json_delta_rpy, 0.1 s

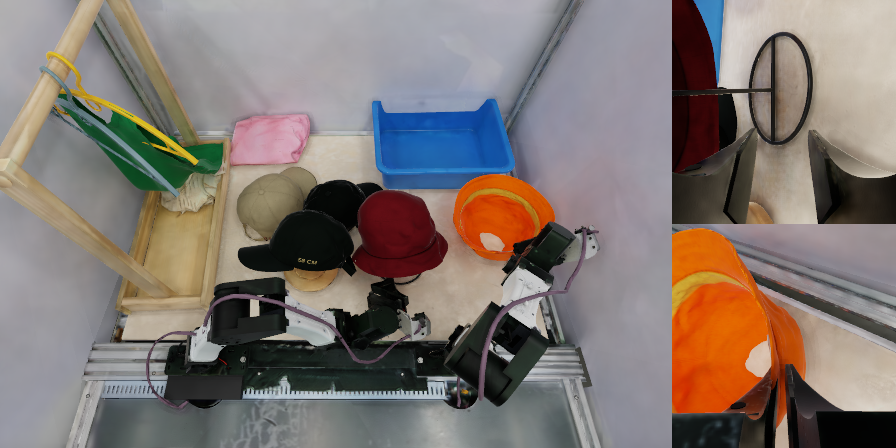R 258 -512 119, 59 -57 -57, -81 -40 -44, 6. L 169 -161 57, 66 -65 -37, -58 -13 -81, 39. Camera -166 -38 983, 50 2 -87, 1 -100 -2

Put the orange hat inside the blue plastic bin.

{"right": {"position": {"x": 0.0, "y": 0.1, "z": 9.8}, "grip": 0.00}, "left": {"position": {"x": 0.2, "y": -0.8, "z": 0.2}, "grip": 0.44}}
